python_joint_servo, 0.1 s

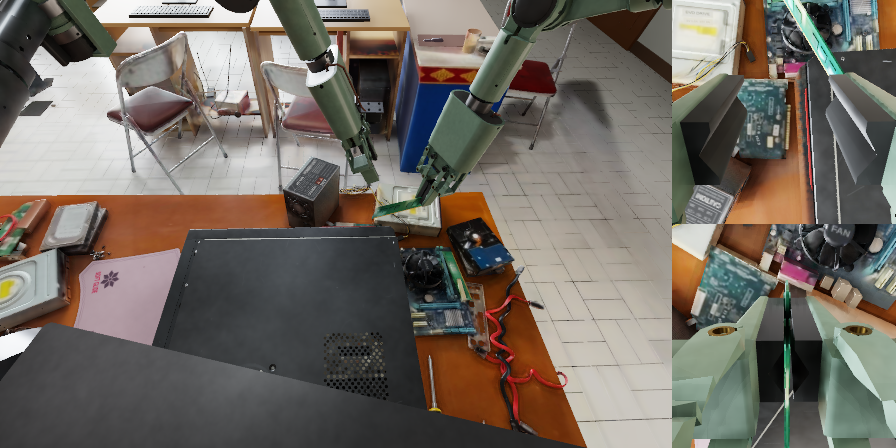R joints 26 83 -40 -65 149 59 100, 562 -76 244, -8 17 -98, -80 -60 -4, 3. L joints -13 65 -8 -99 -100 67 -11, 537 38 323, 7 -41 -91, -98 -18 0, 41. Torso joints 597. Base. Head 12 52. Camera 103 12 708, 60 12 -79, 21 -98 1
right.servo_j([0.451, 1.450, -0.701, -1.128, 2.603, 1.028, 1.749])
right.gripper.move(0.003)
left.servo_j([-0.235, 1.131, -0.147, -1.721, -1.746, 1.166, -0.195])
left.gripper.move(0.041)
torso.move(0.597)
base.move(0.000, 0.000, 0.000)
head.move(0.208, 0.906)

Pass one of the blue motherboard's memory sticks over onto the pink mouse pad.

right.servo_j([0.488, 1.463, -0.713, -1.148, 2.656, 0.987, 1.976])
right.gripper.move(0.000)
head.move(0.208, 0.904)
